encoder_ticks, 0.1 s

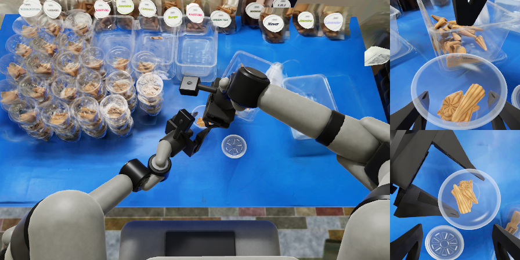R joints -39 33 -56 -113 0 69 -52, 421 -29 116, 3 27 -96, 97 -25 -4, 63. L joints -1 39 -45 -100 19 -11 -4, 432 -6 49, 67 -71 -23, -72 -69 0, 55. Camera 42 36 869, 41 -2 -91, -2 -100 2
1607,2424,1416,764,2043,2833,1459,63,2042,2494,1539,906,2266,1928,2007,55

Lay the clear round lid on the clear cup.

1831,2502,1576,562,2099,2967,1649,84,2042,2494,1539,906,2266,1928,2007,50
